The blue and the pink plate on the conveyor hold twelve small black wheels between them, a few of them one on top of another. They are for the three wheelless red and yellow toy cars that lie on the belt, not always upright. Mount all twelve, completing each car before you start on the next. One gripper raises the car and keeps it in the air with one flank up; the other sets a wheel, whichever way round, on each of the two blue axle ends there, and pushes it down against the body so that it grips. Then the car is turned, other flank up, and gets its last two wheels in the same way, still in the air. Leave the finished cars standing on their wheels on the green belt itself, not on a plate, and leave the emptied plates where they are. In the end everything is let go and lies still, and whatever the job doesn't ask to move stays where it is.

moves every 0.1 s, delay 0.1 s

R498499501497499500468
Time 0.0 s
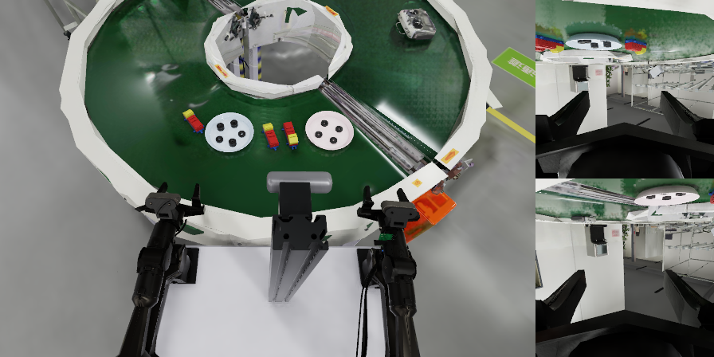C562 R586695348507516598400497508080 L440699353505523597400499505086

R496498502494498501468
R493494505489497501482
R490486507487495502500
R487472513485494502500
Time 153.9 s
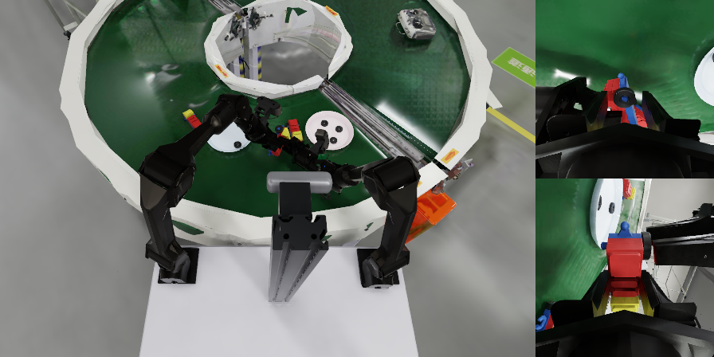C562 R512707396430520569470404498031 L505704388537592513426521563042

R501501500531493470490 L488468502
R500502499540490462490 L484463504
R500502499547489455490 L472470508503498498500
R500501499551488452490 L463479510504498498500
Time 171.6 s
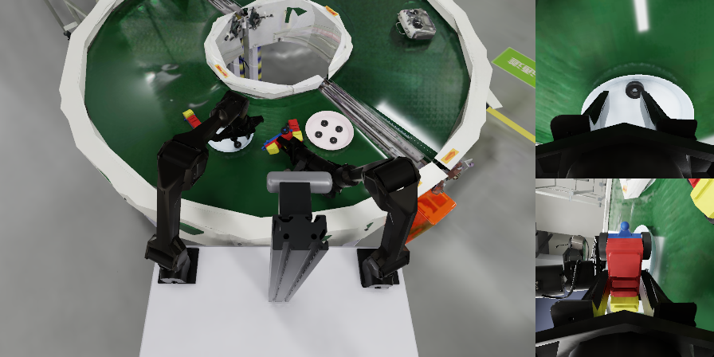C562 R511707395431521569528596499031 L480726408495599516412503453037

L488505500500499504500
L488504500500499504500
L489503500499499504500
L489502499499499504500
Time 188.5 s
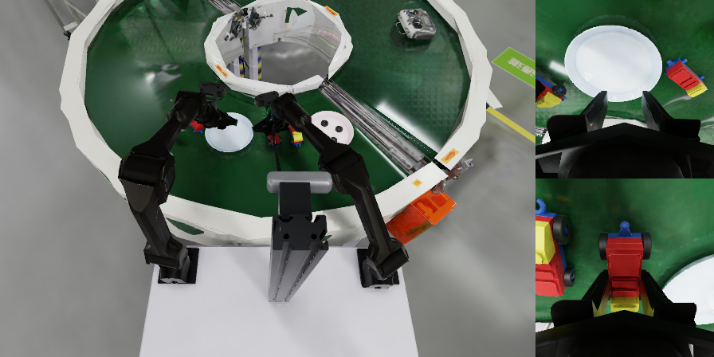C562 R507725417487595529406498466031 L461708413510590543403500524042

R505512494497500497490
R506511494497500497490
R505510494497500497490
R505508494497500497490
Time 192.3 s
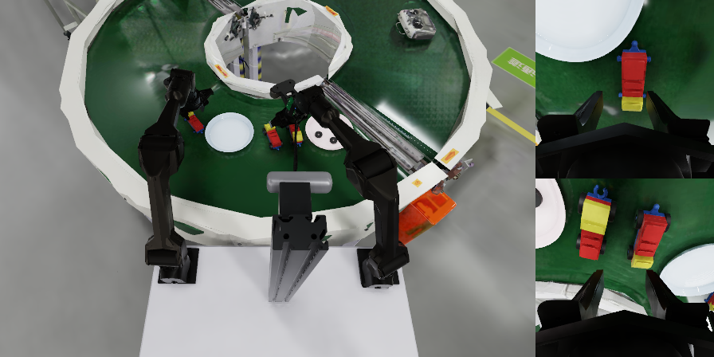C562 R518707415479590538412500452046 L435721434488596525420505440053

L495499491496500502500
L496498491496501502500
L497499490496501502500
L497499490496501502500
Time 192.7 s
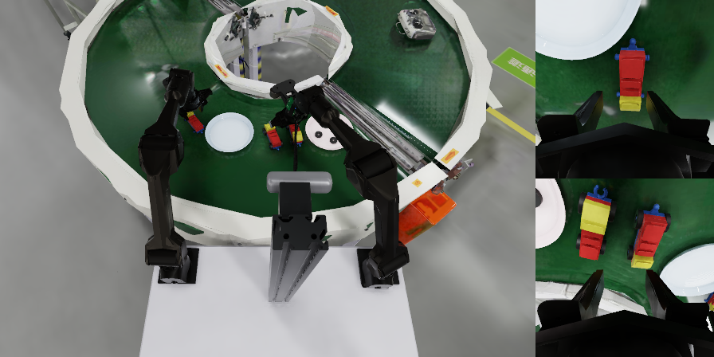C562 R518708415479590538412500452046 L435721433487596523421504439053

L497498492497501502500
L498498494
L499498497
L500498498
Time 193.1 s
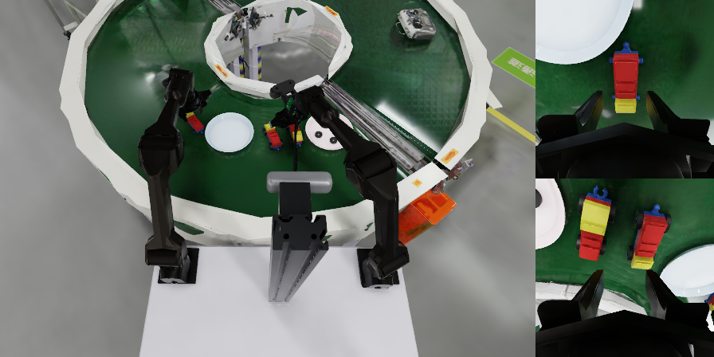C562 R518708415479590538412500452046 L434721432486597522420502440053

hold
hold
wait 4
L500509501
L500516501499499500500
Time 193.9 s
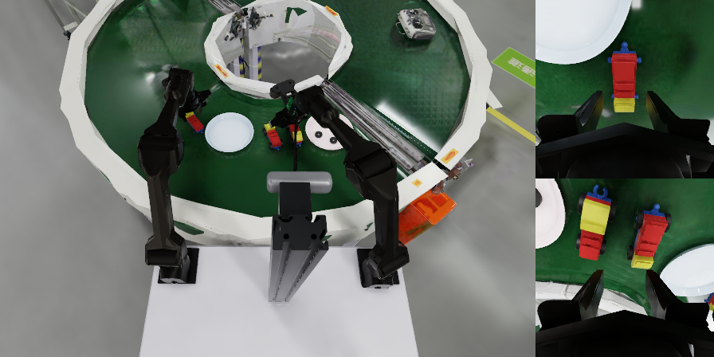C562 R518708415479590538412500452046 L434721431486597521420501440053

L501518502
L500517505
L500518506
L499517506
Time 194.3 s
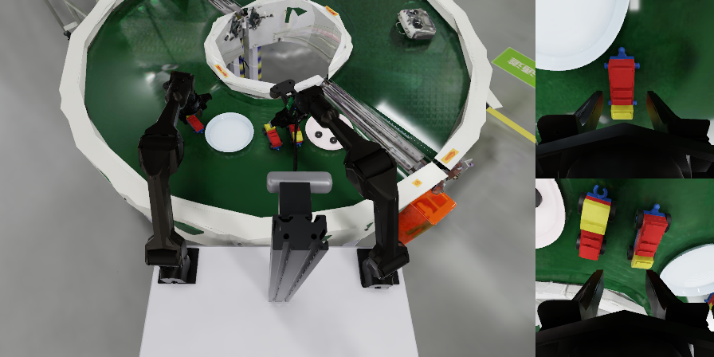C562 R518708415479590538412500452046 L434725431485597520420500440053

L499515506
L499514506
L498514506
L498513506
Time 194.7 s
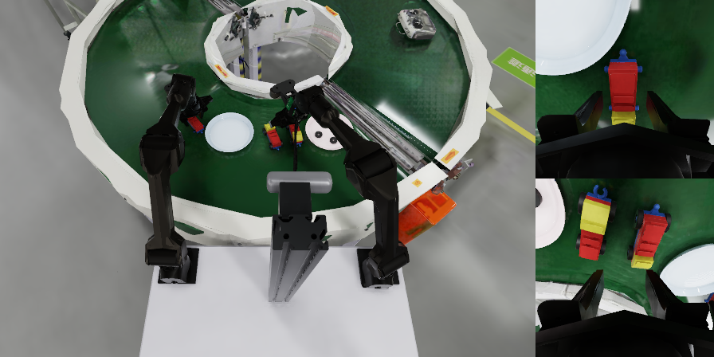C562 R518708415479590538412500452046 L434728432485597520420500440053

L498511505
L498508504
L497506503
L497505503
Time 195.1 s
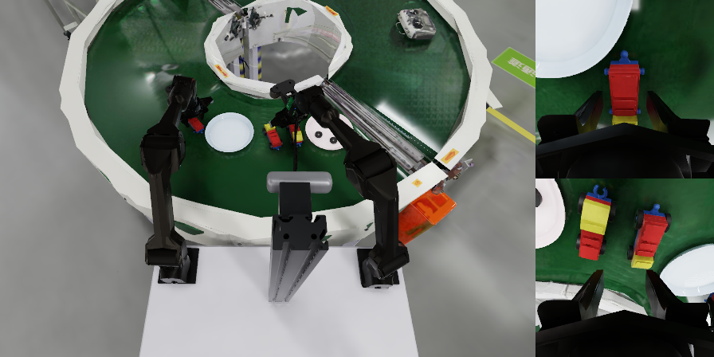C562 R518708415479590538412500452046 L434729432485597520420500440053

L497505503
L498504503
L499503502
hold
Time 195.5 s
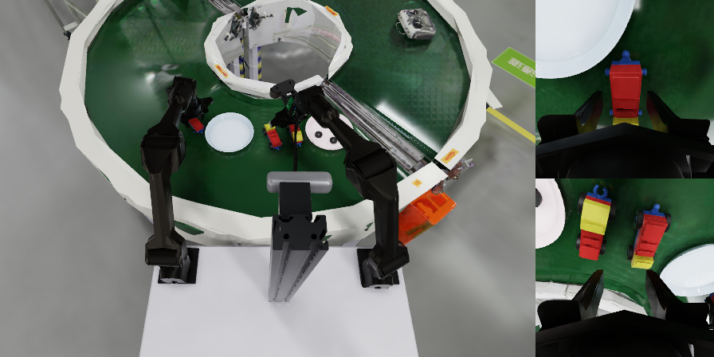C562 R518708415479590538412500452046 L434731433486597520420501440053

hold
hold
hold
hold
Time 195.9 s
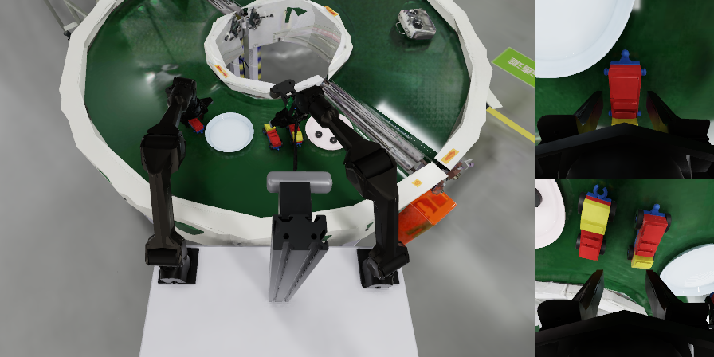C562 R518708415479590538412500452046 L433731433486597520421501439053

hold
hold
hold
R511501506499502500500 L500499500500500500462
R522503512498505499500 L500499500500500500462
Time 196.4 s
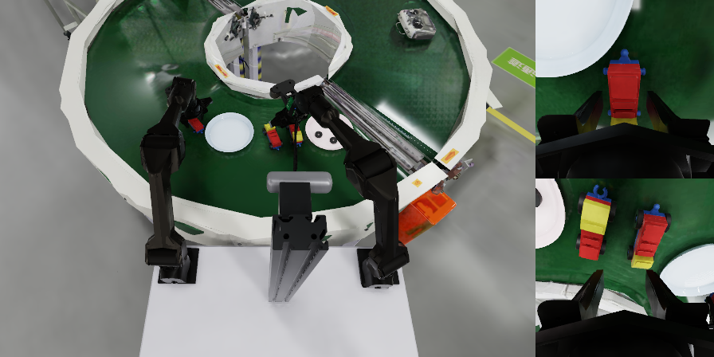C562 R519707416479590538412500453046 L433731433486597520421501439035

R533505517497508498500 L500499500500500500476
R540507518496510498500 L500499500500500500484
R537507515496509498500 L500499500500500500484
R537508515495510497500 L501489500501501500484
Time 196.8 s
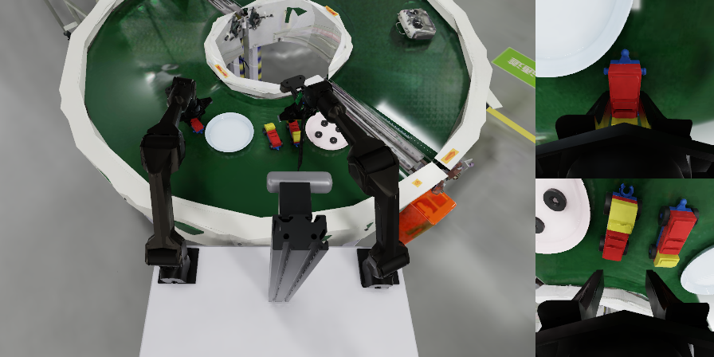C562 R529709421483591538408499461046 L433731433486597520421501439031

R538509516494510497500 L501479500
R537510514494511497500 L502473500502501500490
R539512514494509497500 L508469496504502500490
R540514514495508497500 L514469493506503500490
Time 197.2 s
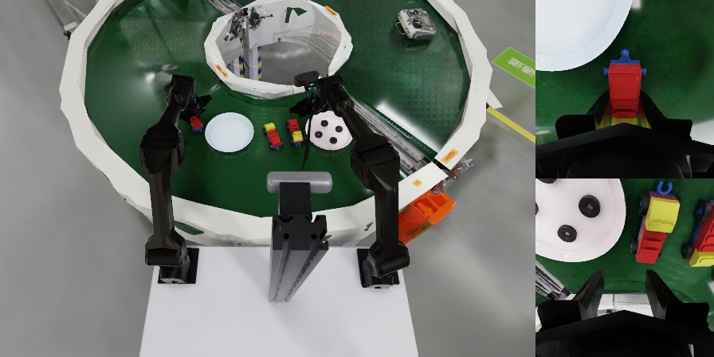C562 R540712427488593536404499471046 L433726433485596522421502439031

R538514513495506497500 L519474491507503500490
R536518512494506497500 L529482489511504499490
R534522511493507497500 L536488486515505497490
R528520507494506497500 L535491488515505497490
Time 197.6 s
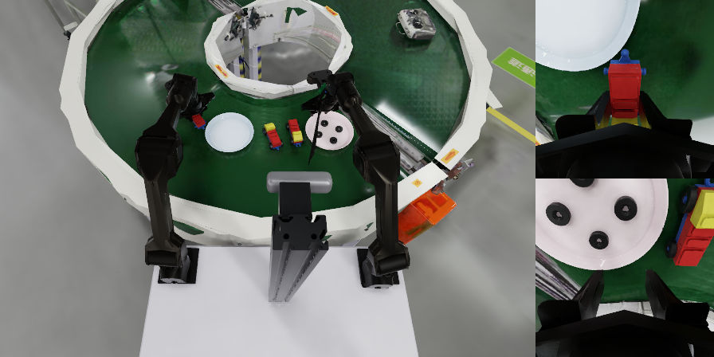C562 R551717433492594532402499479046 L440719428487594531419508442031

R521521503494504498500 L537491489517505495490
R515521500494502498500 L539490489519506494490
R510516498495501498500 L534492491517505494490
R507509496496500498500 L537492492518506492490
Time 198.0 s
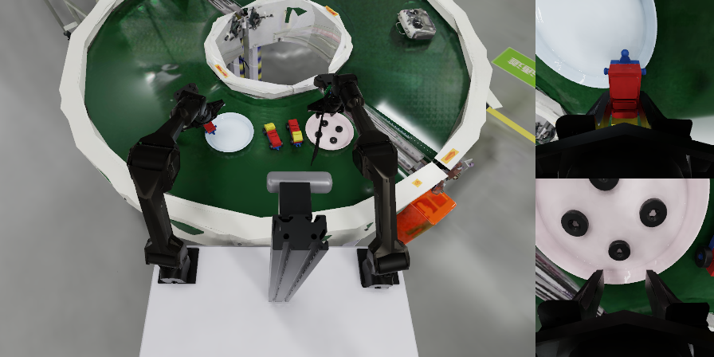C562 R557726435494596528401499483046 L451717421495588548417523449031

R504502495497500499500 L540491491519506490490
R503498495 L534492493516506491490
R503497494 L537491493516507489490
R503497494 L540491492517507487490
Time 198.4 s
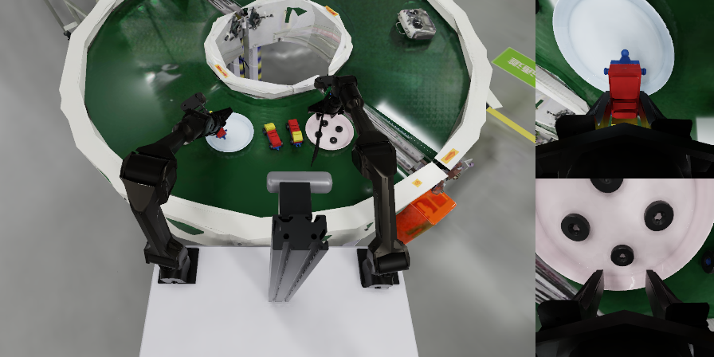C562 R557726436494596528401499483046 L459715417504581559417536457031

R503498494 L534492494514506489490
R503497495 L537491493515506486490
R502497497 L540490491516508484490
R501497498 L534490495514507487490
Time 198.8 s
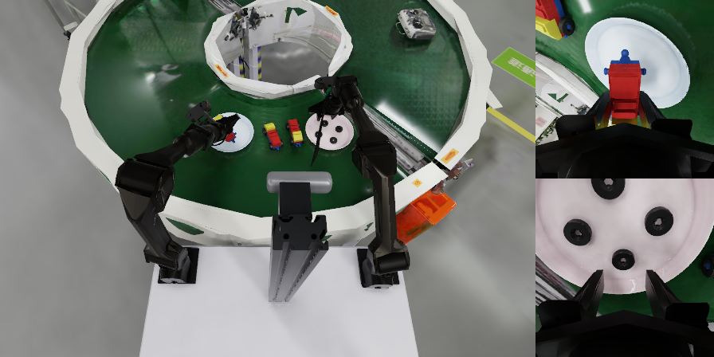C562 R558727434495597526401499483046 L469714412517572568420550467031

R500497499 L538489493513507484490
R500497499 L541487491514508482490
L534489494511507485490
L537488492511507482490
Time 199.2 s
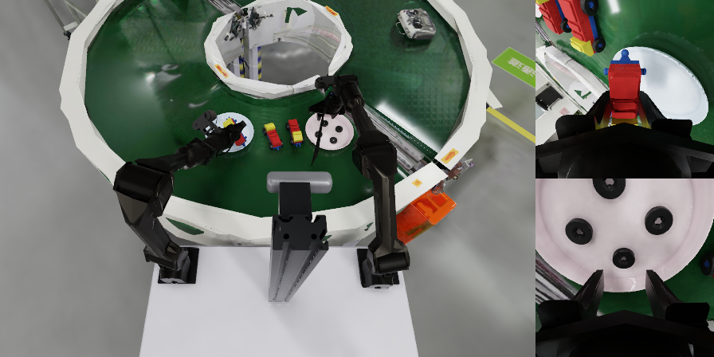C562 R558725434495596526401499483046 L478713407531562572427564477031

L540487490512508480490
L547486486512510476490
L548486486511511474490
L535489492508508481490
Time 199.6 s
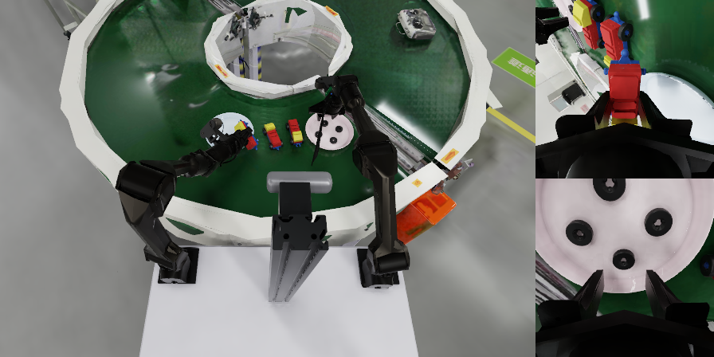C562 R558726434495597526401499483046 L489711402548548573439579489031

L531489492507507481490
L528490492506506482490
L528490492506507482490
L522490494505505486490
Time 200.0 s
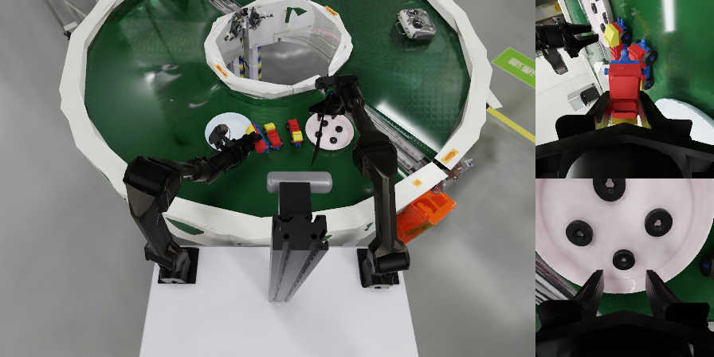C562 R558726434495597526401499483046 L497710399560538571452587494031

L519489496505504487490
L517490496504503487490
L516490496504503487490
L514490496504503488490
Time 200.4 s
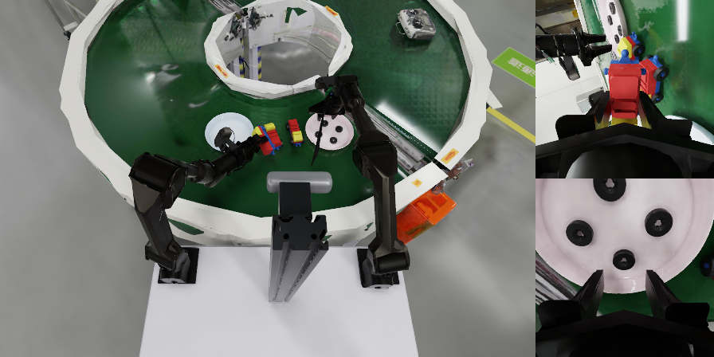C562 R558726434495597526401499483046 L502709397565532568459591496031

L513490497505503489490
L513490497505503489490
L513490497504503489490
L511490498504502490490
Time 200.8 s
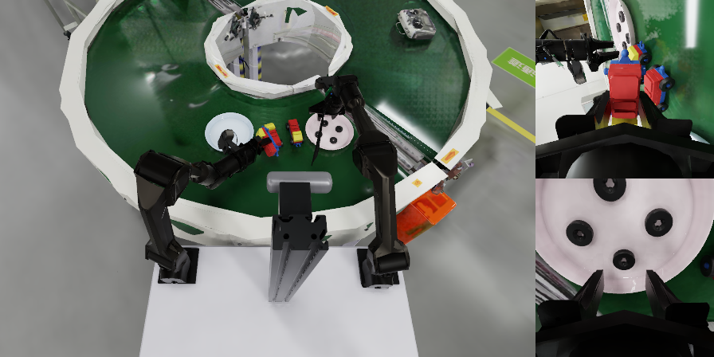C562 R558726434495597526401499483046 L505709395569528566465594497031

L508490499504501492490
L505490501504500493490
L504491501504500493490
L503491502504500494490
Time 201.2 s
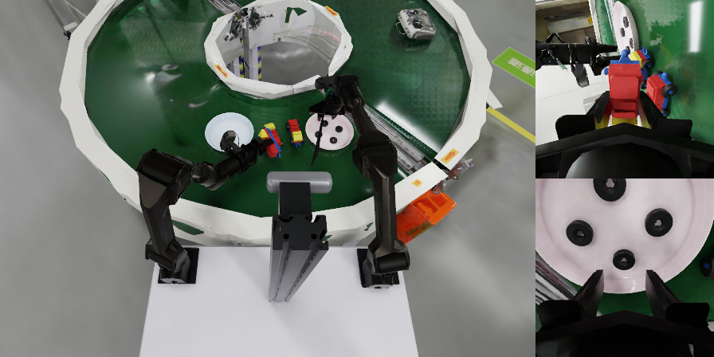C562 R558726434495597526401499483046 L506709395571527565466594498031

L503490502504500494490
L502490502504500495490
L502491502503499495490
L501493501503499497490
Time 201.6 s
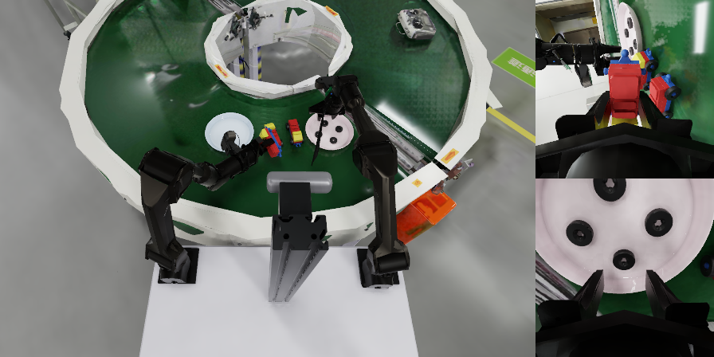C562 R558726434495597526401499483046 L507708395572523565470595500031

L500496501
hold
hold
hold
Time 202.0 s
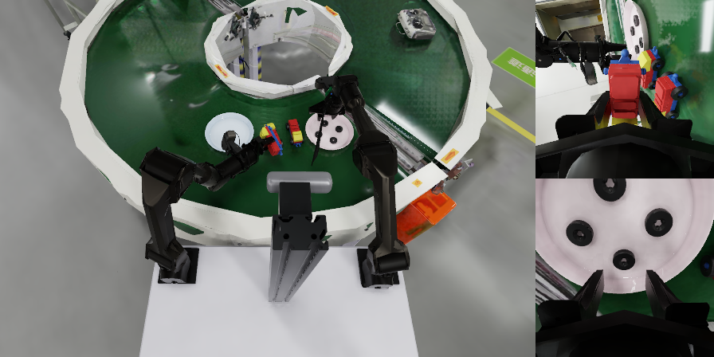C562 R558726434495597526401499483046 L507707395572520566472596501031

hold
R500504501
R500507501
R501509501499500499500
R500511500
R500512500
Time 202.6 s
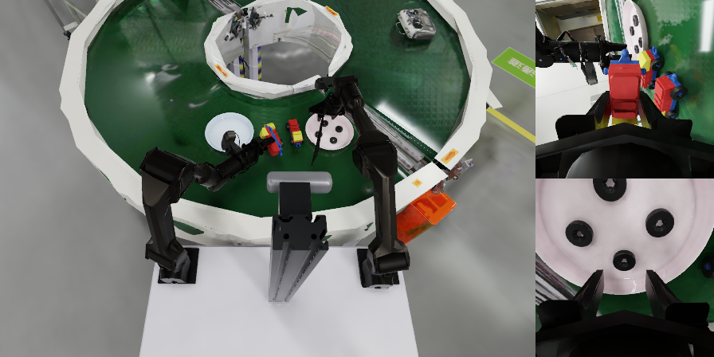C562 R558727434495596526401500483046 L507707395572521566471596501031

R500515500
R499515499
R499513499
R499511499
